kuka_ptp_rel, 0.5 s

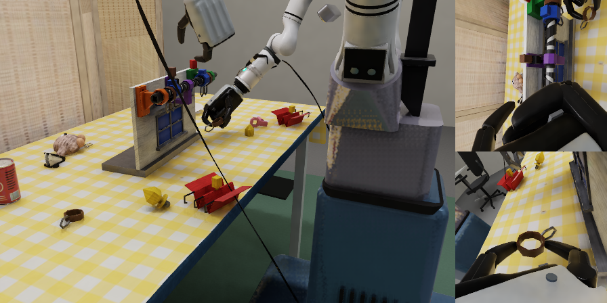R joints 58 -78 -3 -77 -83 22 78, 401 -123 64, -32 87 -38, 88 13 -46, 33, tips -7 73 134, -6 128 140, -14 89 85, -32 88 81, -51 93 79. L joints -92 -57 -24 -60 -156 87 1, 378 81 292, 70 -25 -67, -70 -4 -72, 39, tips 13 65 135, 15 126 141, 20 86 84, 37 87 77, 55 94 72. Camera -49 878 391, 36 -86 -35, -92 -39 0

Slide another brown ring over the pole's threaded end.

R: PTP_REL {A1 4.41, A2 4.97, A3 -0.06, A4 -3.27, A5 3.44, A6 -11.10, A7 18.33}
R: GRIP(0.0)
L: GRIP(44.2)
